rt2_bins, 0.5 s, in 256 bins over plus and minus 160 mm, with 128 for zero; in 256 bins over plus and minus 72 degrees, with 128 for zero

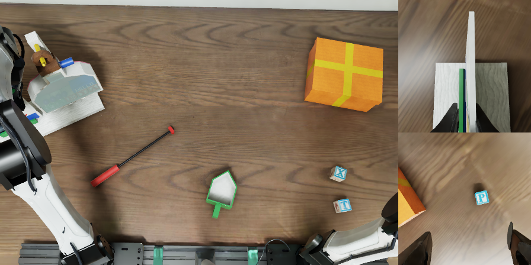R 329 -549 234, 34 -31 -89, -67 -74 1, 60. L 340 518 110, -29 48 -83, 88 46 -4, 12. Camera 27 30 892, 33 -1 -95, 1 -100 2

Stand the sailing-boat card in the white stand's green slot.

0 128 128 128 128 128 128 97 129 128 128 128 128 128 224
